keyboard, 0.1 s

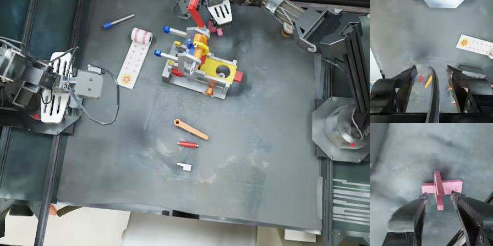R 109 868 504, 2 100 -7, -30 7 95, 31. L -245 673 182, 23 97 -2, 8 0 100, 48. Camera 919, 1 98 19, 100 -1 0

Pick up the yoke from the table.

R> f2
